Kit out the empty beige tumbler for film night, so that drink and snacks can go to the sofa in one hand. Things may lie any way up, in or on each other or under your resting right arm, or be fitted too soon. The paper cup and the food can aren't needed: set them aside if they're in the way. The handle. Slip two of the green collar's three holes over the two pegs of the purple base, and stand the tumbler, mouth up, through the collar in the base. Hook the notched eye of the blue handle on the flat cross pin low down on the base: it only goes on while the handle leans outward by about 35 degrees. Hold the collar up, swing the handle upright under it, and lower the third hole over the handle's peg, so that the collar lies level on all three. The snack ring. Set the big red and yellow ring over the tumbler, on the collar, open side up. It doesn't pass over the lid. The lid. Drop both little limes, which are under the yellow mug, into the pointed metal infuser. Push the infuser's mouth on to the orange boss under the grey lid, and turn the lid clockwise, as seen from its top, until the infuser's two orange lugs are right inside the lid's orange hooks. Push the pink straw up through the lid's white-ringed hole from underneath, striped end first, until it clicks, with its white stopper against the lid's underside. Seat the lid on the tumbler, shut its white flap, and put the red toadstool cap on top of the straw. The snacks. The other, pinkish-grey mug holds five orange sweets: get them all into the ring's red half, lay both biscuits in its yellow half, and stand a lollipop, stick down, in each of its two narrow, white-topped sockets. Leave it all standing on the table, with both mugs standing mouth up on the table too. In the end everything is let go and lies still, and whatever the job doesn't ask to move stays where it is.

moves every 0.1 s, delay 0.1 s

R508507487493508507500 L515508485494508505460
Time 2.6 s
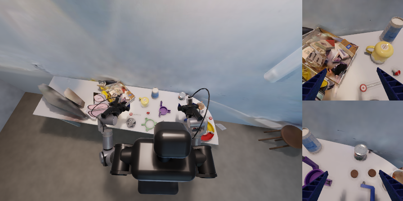C566 R570762362491560580599499512104e578757258 L436765366524560576595500470103e422749256

R516514475487515514500 L529515471487516509460
R519514471485517516500e511498503 L536518466485519511460
R520514471485518517500e519497504 L536517468486520511466
R521515471485518515500 L537519470487521510478
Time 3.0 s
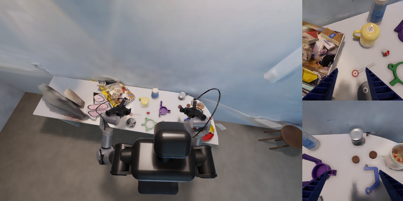C566 R576768352493572569598519490104e579757259 L447771355530575559587505450051e417746258

R519517471485519515500 L536521474489522510491
R515519471486520516500e526495491 L535524475490523509500
R514520471486520515500e540491482 L533526476490524508500e491487523
R515524469485520513500 L527531476491524508500e490486520
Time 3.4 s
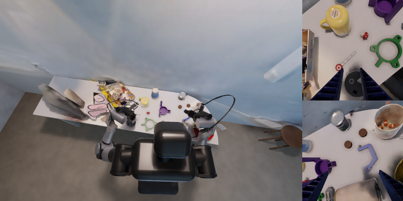C566 R582775341492583555583536458104e585756257 L461780344533587535565506425036e415743266

R512525470486521513500 L522535477492525509500
R510526470487522513500 L518539475493525508500
R509527470487522513500e505498479 L514541475494524508500
R504527472488523513500e501499479 L512543475495524508500
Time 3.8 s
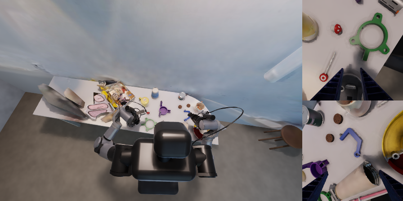C566 R586783330490590542561539431104e591754251 L469792335532593516537503407036e414741272

R503525474489524512500 L513543475495525507500e505500512
R493522477492525513500 L507525485497514504500e501497509
R486520480494526513500e482501474 L501508496499504502500
R478517485497526511500e479499469
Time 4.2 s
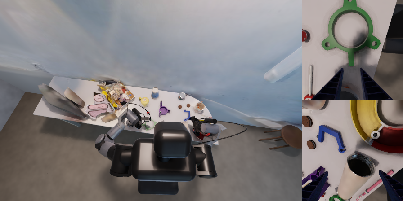C566 R586794320486593533525536410104e586755243 L473808326525597502508499400036e416741275

R472515487499526510500
R480508493500515506500
R493502497500504502500e497499494
Re506499499
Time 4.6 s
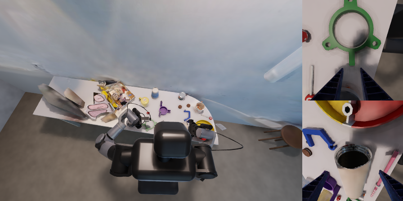C566 R577799315484592536490534407104e576755232 L473808326525597502508500400036e416741276

hold
hold
hold
L503510500
L507520500
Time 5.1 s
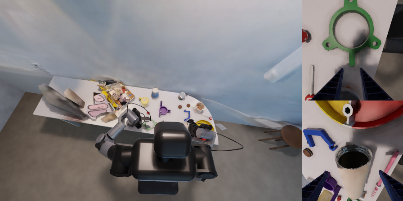C566 R578799315484592536489535407104e577754231 L474808326525597502508500400036e416741276

L507523498
L505521498
L502512499
L501504498
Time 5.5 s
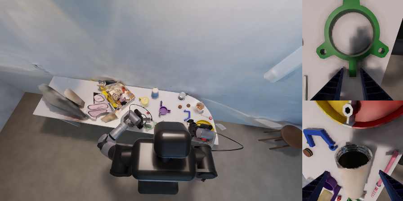C566 R578799315484592536489535407104e577754231 L476816327525597502508500400036e419743275

hold
hold
L500500499500500499464
L500500499500500499464
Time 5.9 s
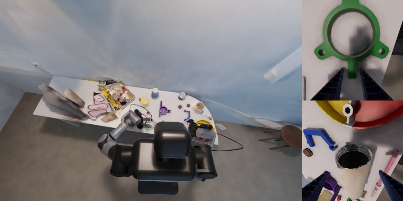C566 R578799315484592536489535407104e577754231 L476817326525597502508500400028e419744275

L500500500499500500479
L500500500500500500487
L500500500500500500487
L500500499500500500487
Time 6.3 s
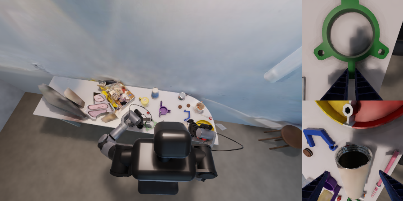C566 R578799315484592536489535407104e577754231 L476817326526597502508500400014e419743275

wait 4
L500481500
L500464500
L505451508
L509449512501502500490
L512448516501503500490
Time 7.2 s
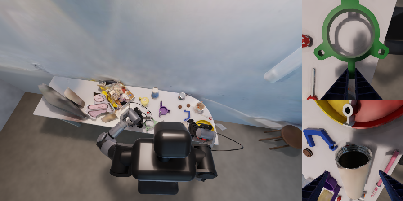C566 R578799315484592536489535407104e577754231 L477803327525597501508499400014e418740280

L512449516501503500490e498473537
L514449517501503499490e498468539
L514451519502504500490
L521460525501504500490
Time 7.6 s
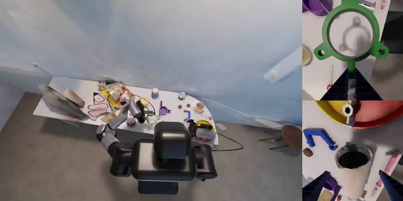C566 R578799315484592536489535407104e577754231 L483782333525597500504499400014e419731294

L527467531500504500490e522471540
L531481536500504500490e526470538
L532492540501503500490
L535504539500504500490
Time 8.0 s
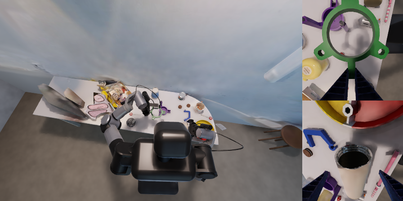C566 R578799315484592536489535407104e577754231 L494771345526597499498500400014e429721308

L535509539500504500490
L532516537500505501490e541481520
L530521536500505501490e544481517
L515513522
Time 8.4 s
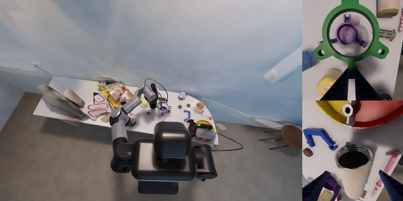C566 R578799315484592536489535407104e577754231 L507775359526597498491500400014e444716316

L503504507
hold
hold
hold
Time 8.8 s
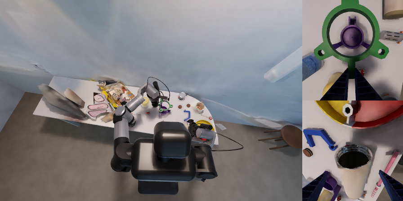C566 R578799315484592536489535407104e577754231 L511778364525597497489500401014e451714318

L499503501500502499490
L499507501500503499490
L499511500
L499512499
L500513499
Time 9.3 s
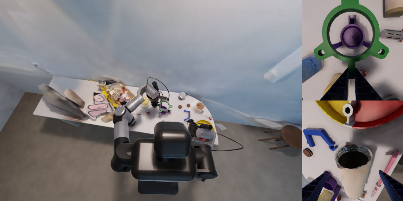C566 R578799315484592536489535407104e577754231 L511781364526597497487500401014e451715318

L500513500
L500513500
L500513499
L500508499
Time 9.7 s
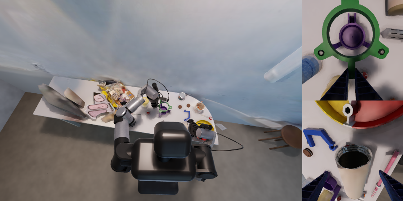C566 R578799315484592536489535407104e577754231 L511786364526597497487500401014e452717317

L500503499e498497501
Le498496501
hold
hold
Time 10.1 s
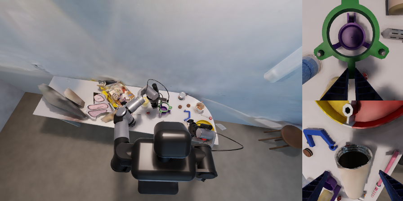C566 R578799315484592536489535407104e577754232 L511787364526597497487500401014e452716317

hold
R500511504499499499500
R500523507
R497526508e513497498
R496523507e517496497
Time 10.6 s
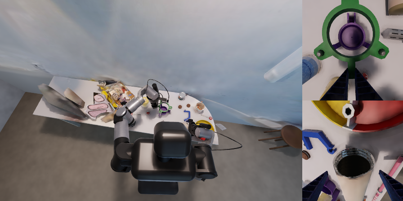C566 R578804318485592536490535407104e577754232 L511787364526597497487500401014e452716317

R498514502
R499506500
R500501500
hold
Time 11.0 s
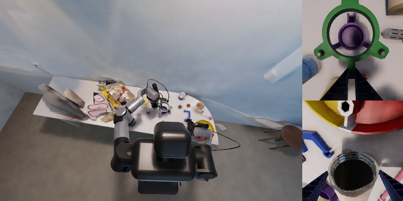C566 R577809319485592535491534406104e581754231 L511787364526597497487500401014e452716317

hold
hold
R500500500500499500460 L499501500500500500519
R500500500500499500460 L499501500500500500519
R500500500500500500460 L500500500500500500515
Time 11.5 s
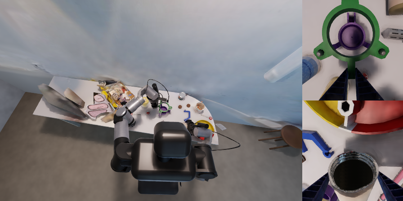C566 R577809319485592535491534406087e581754231 L511788364526597497487500401023e452716317

R500500500500500500460
R500500500500500500460
R500501500500500500460
hold
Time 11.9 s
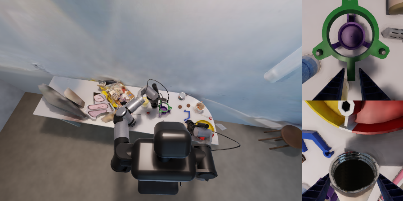C566 R577809319484592535491534406084e582754232 L510788364526597497487500401031e450716317

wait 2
L492482501500499499500
L484464501501497498500
R505485516499493490490e529498521 L465476502504486495500
R510470533499486479490e544498548 L451497499505478492500
R506467546503479478490 L440512496505475492500
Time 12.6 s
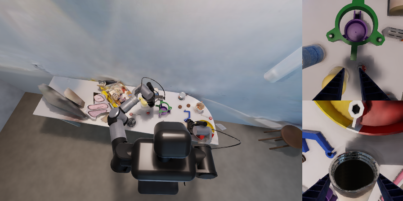C566 R579806322492594532500532405084e587753237 L500779365531595504502504400031e438715314

R496473547504476483490 L444510496506475491500
R496477543504476482490 L467506496503486494500
R496477541505477481490e519486549 L490503496500497498500
R492476536507480480490e515485541 L504498499
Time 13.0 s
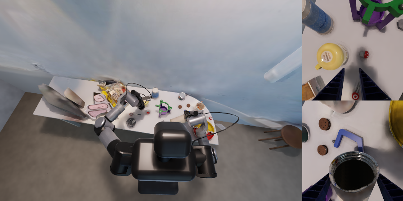C566 R579796340507593537539531413084e597751258 L482782365536592518529508405031e418720301

R492475533509482478490 L502500499
R487477527511483478490
R486478524513483478490
R484480518514483479490
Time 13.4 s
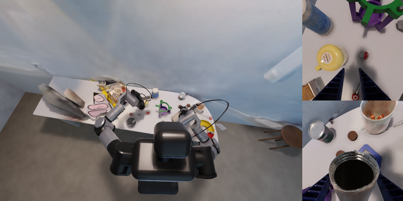C566 R576787352525582552568524431084e600747271 L482782365536591518529508405031e418720302

R484480516516484480490
R484478510517484481490
R484475506517485481490
R486471502518485482490
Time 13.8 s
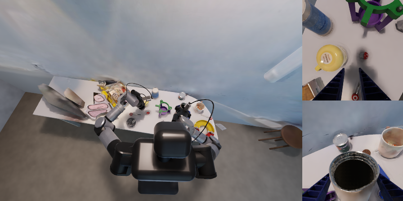C566 R571778358532558575587514452084e602745272 L482782364537591518528508404031e418720302

R487468499519485483490e510499483
R487464497517486486490e510499482
R485463495515487489490
R481453500509489495490
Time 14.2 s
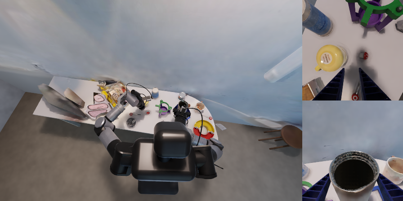C566 R566767358526533591596503471084e605745267 L482782364537591518528508404031e418720302

R476449502502490499490
R466445507502490501490
R460452507502490501490e473509521
R450470508502490502490e463515515
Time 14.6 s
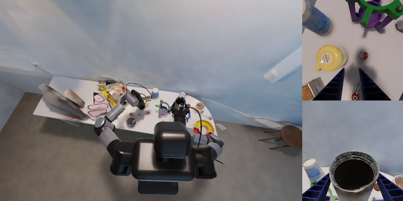C566 R556748358514525596599498486084e605743273 L482782364537591518528508404031e418720302

R446485509501490503490
R442498510501490501490
R442503510501491500490e463509510
R465503505500495500490e476507502
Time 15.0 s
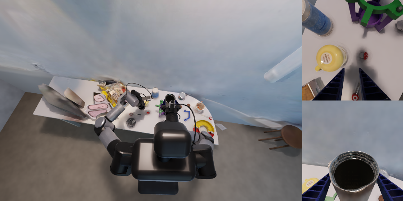C566 R535741362499524597600501501084e591747280 L482782364537591518528508404031e418720302

R490499502
R501497501
R501497501
R501497501
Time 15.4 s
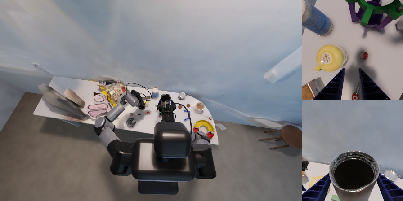C566 R526743363494525597600500506084e585749281 L482782364537591518528508404031e418720302

R501497501
R500497501
R500497501
R500497501
R500497501
R500498500
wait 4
R500507500502500500490
R500516499504500500490
R501532498
R501539499
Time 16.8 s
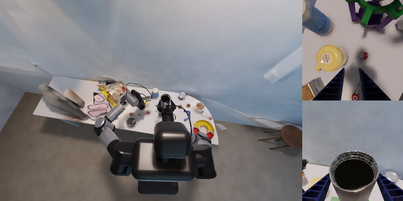C566 R526745363495521598600501505084e587750279 L482782364537591518528508404031e418720302

R501542499
R502541500
R501541500
R502541500
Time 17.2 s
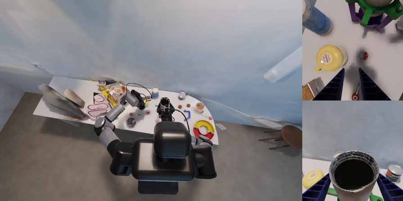C566 R526762363494521598600501505084e589751273 L482782364537591518528508404031e418720302

R501525499e499504489
R501509499e498503493
hold
hold
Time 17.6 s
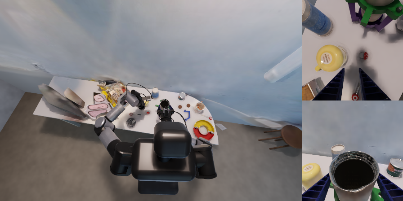C566 R526770363495521598600500506084e589752269 L482782364537591518528508404031e418720302

hold
R501505501
R503511501
R503516500
R502517500
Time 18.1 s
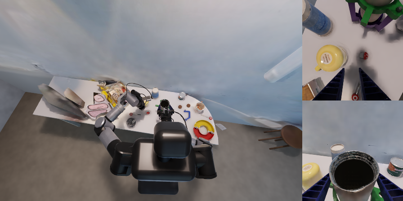C566 R526773363495521598600501505084e589752269 L482782364537591518528508404031e418720302

R501517500
R500516499
R500510499
R500505499
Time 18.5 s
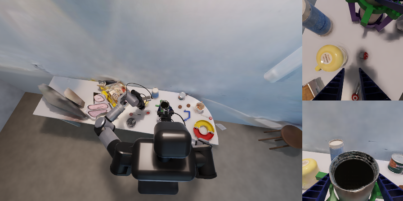C566 R527778363495521598600500505084e589753268 L482782364537591518528508404031e418720302

R500502499
R500502499
R501502500
R501502500
R500502499
R500502499
R500502499
R500502499
R500502499
R501502500
R500502500
hold
R501502500
R501502499
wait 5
R500502500499500500517
R500501500499500500517
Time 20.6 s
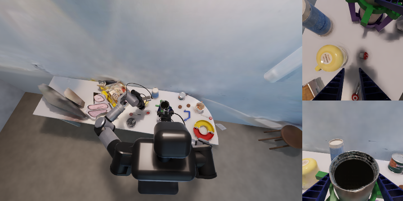C566 R527779363495521598600500505084e589753268 L482782364537591518528508404031e418720302

R500501500499500500515
R501498501
R501498501
R501498501
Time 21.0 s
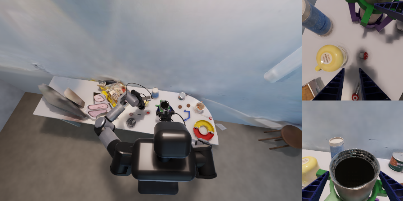C566 R526780363494522597600500506099e589753267 L482782364537591518528508404031e418720302

R501498501
R501498501
hold
R501493482
R502487463
R513485453492498496500
R526483455485498492500
R539491470481499494500
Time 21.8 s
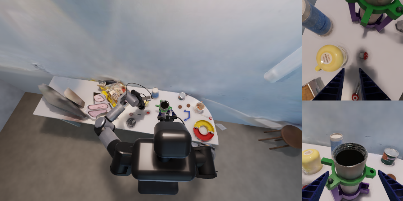C566 R531775349495530595600494507099e595752261 L482782364537591518528508404031e418720302

R546504483478501495500
R551517500479504496500
R547524511481504499500
R550528516482505498500e522483508
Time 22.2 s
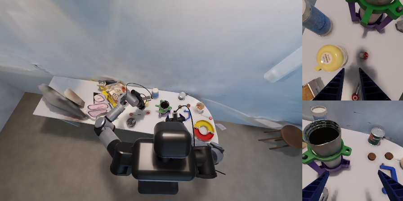C566 R549781342499559581599491508099e607745261 L482782364537591518528508404031e418720302

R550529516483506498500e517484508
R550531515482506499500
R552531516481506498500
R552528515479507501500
